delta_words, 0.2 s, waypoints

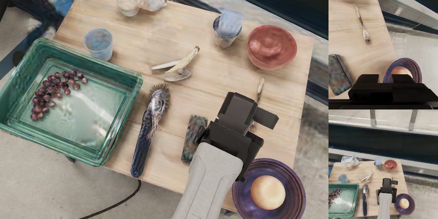R 164 656 116, 51 86 7, 71 -37 -60, 4. Camera 756, 0 92 39, 100 0 0

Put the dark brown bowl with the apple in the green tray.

R left 67 up 37 away 33 tipaway 3 ccw 22 tipright 2 close 4
